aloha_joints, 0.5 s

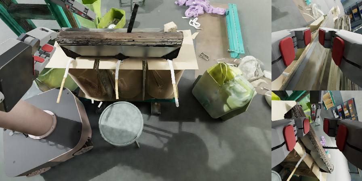R joints -107 75 -136 130 21 -42 94, 385 -17 827, 41 84 -35, 57 6 82, 40. L joints -89 -63 129 -65 15 -13 -93, 584 304 635, 71 -49 -51, 2 -71 70, 25. Camera 502 -482 1174, 16 42 -89, 90 -42 -3
[-1.551, -1.095, 2.256, -1.140, 0.266, -0.221, -1.619, 0.24, -1.866, 1.310, -2.382, 2.273, 0.371, -0.730, 1.633, 0.38]

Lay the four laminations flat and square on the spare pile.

[-1.926, -1.383, 2.438, -0.606, 0.114, -0.288, -1.516, 0.23, -1.873, 1.319, -2.386, 2.274, 0.349, -0.737, 1.635, 0.38]
